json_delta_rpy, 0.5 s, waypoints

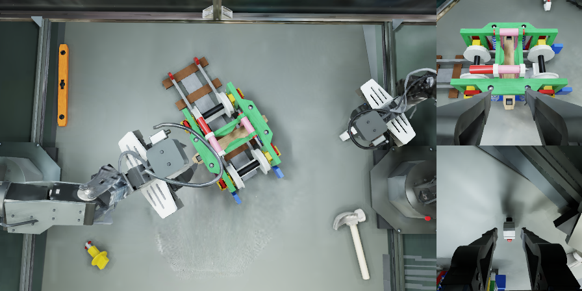R 142 -336 36, -23 31 -92, -81 -58 0, 33. L 54 56 190, 37 -60 -71, -85 -52 0, 33. Camera -4 0 845, 13 -1 -99, 1 -100 1

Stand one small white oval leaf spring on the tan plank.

{"right": {"position": {"x": -0.7, "y": 0.8, "z": -0.3}, "rotation": {"roll": 0.0, "pitch": -0.2, "yaw": 0.7}, "grip": 0.00}, "left": {"position": {"x": 0.0, "y": 0.1, "z": -0.1}}}
